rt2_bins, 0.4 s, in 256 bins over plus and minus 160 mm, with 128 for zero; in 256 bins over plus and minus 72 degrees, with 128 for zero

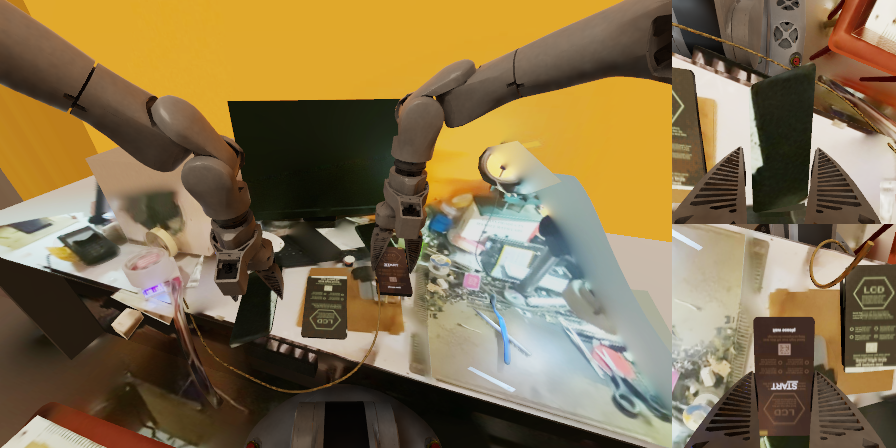R 361 -112 75, 1 1 -100, 9 100 1, 74. L 310 197 32, 19 1 -98, -5 100 0, 92. Base. Camera -120 23 508, 84 0 -55, 0 -100 0

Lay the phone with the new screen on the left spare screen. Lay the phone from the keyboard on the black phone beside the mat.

0 117 204 123 128 129 133 118 120 130 158 128 129 128 58 128 128 128
